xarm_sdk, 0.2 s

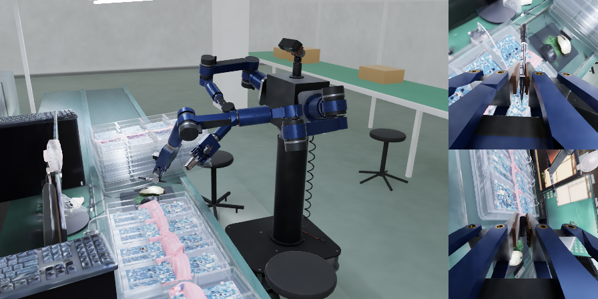R 527 97 186, 79 43 -45, 55 -15 82, 10. L 702 278 228, 27 -44 -85, -68 -72 15, 8. Camera 932 1681 859, -32 -88 -34, -94 34 0
right.set_servo_cartesian([526.8, 96.9, 185.8, 118.6, -20.5, 107.6])
right.set_gripper_position(112)
left.set_servo_cartesian([702.3, 278.0, 228.4, 169.8, -29.7, -38.4])
left.set_gripper_position(90)

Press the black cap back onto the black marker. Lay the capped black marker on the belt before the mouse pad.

right.set_servo_cartesian([516.3, 105.4, 203.6, 113.7, -14.4, 114.1])
right.set_gripper_position(0)
left.set_servo_cartesian([694.2, 267.1, 245.5, 168.5, -30.7, -40.7])
left.set_gripper_position(0)
